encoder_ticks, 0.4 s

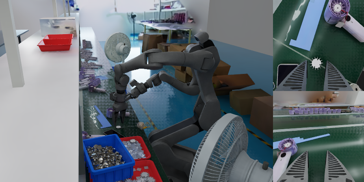R joints -90 -2 1 -142 1 -64 3, 400 -226 71, 85 4 -53, 4 -100 0, 57. L joints -32 23 120 -81 -108 59 2, 394 75 36, 9 -11 -99, -77 -64 0, 57. Base. Camera 286 1575 816, -1 -94 -34, -100 1 0
1026,2023,2061,438,2061,1325,2077,57,1689,2315,3418,1128,818,2719,2072,57,0,0,2048

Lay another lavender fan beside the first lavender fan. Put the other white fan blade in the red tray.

964,2037,1918,395,2020,1338,2008,58,1689,2315,3418,1128,818,2719,2072,58,0,0,2048
